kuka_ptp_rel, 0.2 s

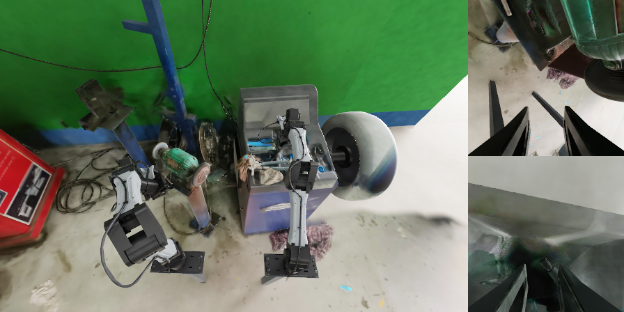R joints -3 152 152 -55 3 -22, 635 -275 905, 57 -8 -82, 23 -94 25, 32. L joints 33 82 63 -65 29 2, 260 300 940, 34 -36 -87, 41 -78 48, 35. Camera -120 -1 1676, 62 1 -79, 3 -100 0

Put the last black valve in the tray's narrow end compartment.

R: GRIP(32.1)
L: PTP_REL {A1 1.72, A2 4.59, A3 1.97, A4 2.18, A5 -0.80, A6 -1.73}
L: GRIP(35.4)
